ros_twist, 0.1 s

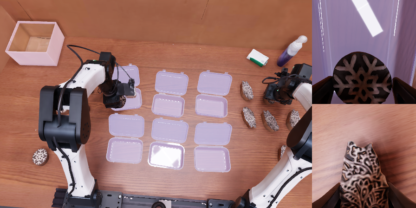R 477 -449 27, 39 -11 -91, -28 -96 0, 43. L 393 229 31, 1 -13 -99, -98 -21 1, 60. Camera 44 42 803, 41 2 -91, 8 -100 1

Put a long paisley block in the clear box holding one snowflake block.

right_twist: {linear: {x: 0.002, y: -0.010, z: 0.038}, angular: {x: -0.03, y: -0.04, z: 0.00}}
right_gripper: {position: 0.000}
left_twist: {linear: {x: 0.000, y: 0.000, z: 0.102}, angular: {x: 0.00, y: -0.14, z: 0.04}}
left_gripper: {position: 0.060}
